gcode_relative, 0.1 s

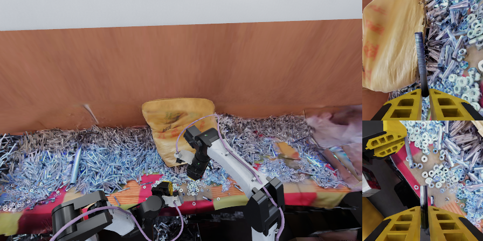R 285 -57 485, -10 19 -98, 90 -41 -17, 8. L 275 49 398, 88 -38 -27, -40 -32 -86, 7. Camera -63 -19 1189, 69 3 -73, 6 -100 1

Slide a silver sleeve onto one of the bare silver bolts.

T1 G91 G1 X0.0 Y-0.4 Z0.0 A0.0 B0.0 C-0.3 S0.0
T2 G91 G1 X0.3 Y0.6 Z0.7 A-0.1 B0.0 C0.2 S0.0
